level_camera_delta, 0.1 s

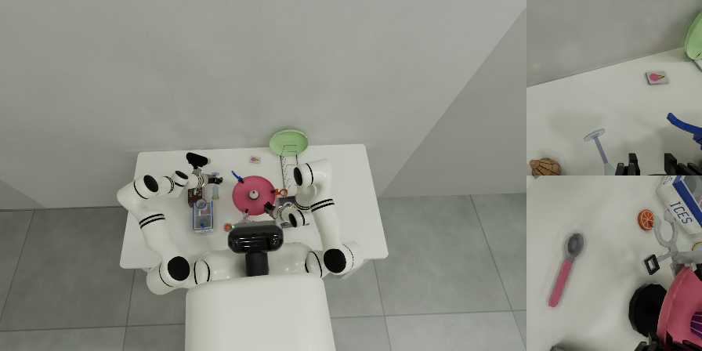R 3 1323 513, -36 84 40, -57 -54 62, 6. L -226 1288 656, 28 83 47, 92 -10 -37, 33. Camera 1438, -1 89 46, 100 1 0

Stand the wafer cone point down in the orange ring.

R500500500500500500494 L447518508497477505506
